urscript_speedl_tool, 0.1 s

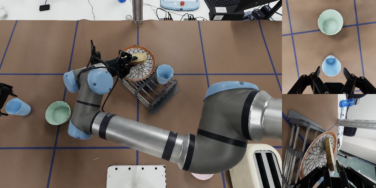R -28 633 399, 70 45 55, 13 -85 51, 30. L -598 694 198, 0 100 0, -17 0 -99, 88. Camera 791, 1 94 35, 100 -1 0

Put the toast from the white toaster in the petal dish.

speedl(in_tool([0.010, -0.033, -0.027, 0.00, 0.00, 0.00]), a=5) # right
rq_move(167) # right
speedl(in_tool([0.001, -0.001, 0.059, 0.00, 0.00, 0.00]), a=5) # left
rq_move(0) # left
